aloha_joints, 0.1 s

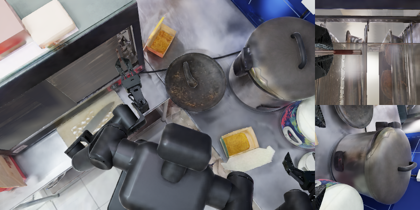R joints 21 -23 -71 -152 6 74 95, 269 -456 416, 78 26 -57, 34 -94 3, 95. L joints 21 29 -9 -143 -152 -21 -79, 394 385 351, 68 72 -9, -73 69 -1, 10. Camera 7 49 1428, 22 9 -97, 36 -93 0
[0.359, 0.505, -0.161, -2.503, -2.653, -0.364, -1.375, 0.11, 0.373, -0.407, -1.248, -2.647, 0.107, 1.297, 1.660, 1.00]

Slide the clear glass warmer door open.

[0.519, 0.542, -0.077, -2.559, -2.651, -0.284, -1.351, 0.00, 0.373, -0.407, -1.248, -2.647, 0.107, 1.297, 1.660, 1.00]
